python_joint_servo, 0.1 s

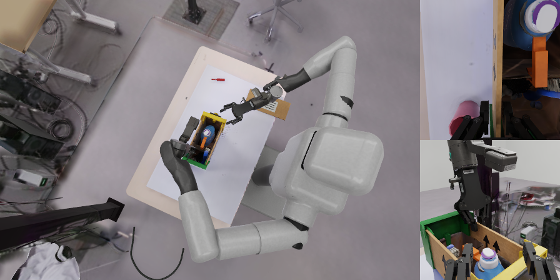R joints 42 79 -89 -120 54 -39 -1, 369 -106 269, 63 77 9, 77 -63 0, 56. L joints -109 27 122 -81 -57 36 -54, 469 78 199, 0 -25 -97, -100 -2 1, 16. Camera 313 192 1240, 8 -17 -98, -91 -42 0
right.servo_j([0.737, 1.375, -1.557, -2.092, 0.943, -0.672, -0.026])
right.gripper.move(0.056)
left.servo_j([-1.903, 0.478, 2.121, -1.412, -0.993, 0.621, -0.947])
left.gripper.move(0.016)

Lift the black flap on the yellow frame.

right.servo_j([0.740, 1.370, -1.555, -2.063, 0.946, -0.695, 0.002])
right.gripper.move(0.016)
left.servo_j([-1.916, 0.482, 2.120, -1.416, -0.993, 0.623, -0.959])
